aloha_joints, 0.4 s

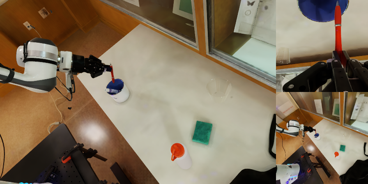R joints 50 23 -20 -131 -87 150 137, 540 217 186, 64 -31 -71, 44 90 1, 12. Camera 411 -416 730, 18 60 -78, 69 -64 -34
[0.869, 0.395, -0.349, -2.282, -1.520, 2.613, 2.391, 0.13]

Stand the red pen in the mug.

[0.838, 0.543, -0.311, -2.224, -1.642, 2.629, 2.565, 0.00]
